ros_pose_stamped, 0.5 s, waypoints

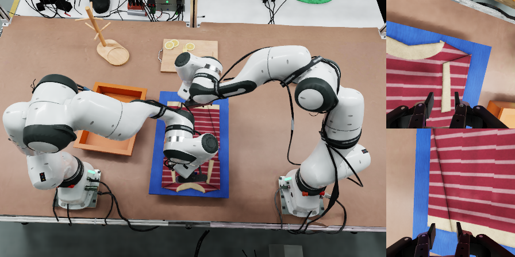R 354 -72 134, -3 -33 -94, -8 94 -33, 38. L 26 55 135, -1 35 -94, -17 92 34, 38. Camera -276 0 1282, 40 -1 -92, 3 -100 2
right_pose: {position: {x: 0.3541, y: -0.0723, z: 0.1343}, orientation: {x: 0.039, y: -0.985, z: 0.169, w: 0.020}}
right_gripper: {position: 0.0383}
left_pose: {position: {x: 0.0262, y: 0.0550, z: 0.1349}, orientation: {x: -0.084, y: 0.981, z: 0.176, w: 0.012}}
left_gripper: {position: 0.0376}

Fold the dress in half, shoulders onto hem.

right_pose: {position: {x: 0.2758, y: -0.0857, z: 0.1474}, orientation: {x: -0.085, y: -0.993, z: 0.082, w: 0.013}}
right_gripper: {position: 0.0377}
left_pose: {position: {x: 0.0087, y: 0.0666, z: 0.1462}, orientation: {x: -0.193, y: 0.978, z: 0.083, w: 0.000}}
left_gripper: {position: 0.0378}
